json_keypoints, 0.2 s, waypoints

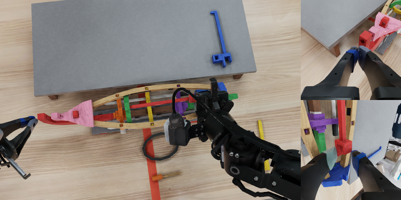R 310 -110 121, 70 15 -70, 70 4 71, 22. L 305 234 120, 61 -73 -31, -77 -64 0, 0. Camera 130 14 824, 26 -3 -97, -12 -99 0
{"right": {"points": [226.0, -127.1, 205.0, 295.4, -110.3, 106.2, 325.1, -108.8, 136.4]}, "left": {"points": [232.4, 322.2, 156.7, 297.7, 228.0, 119.8, 313.1, 240.8, 119.8]}}

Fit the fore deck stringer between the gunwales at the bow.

{"right": {"points": [226.2, -109.8, 204.8, 299.1, -92.3, 109.8, 321.8, -91.2, 132.9]}, "left": {"points": [232.8, 321.8, 157.8, 298.3, 228.0, 120.3, 313.6, 240.8, 120.3]}}
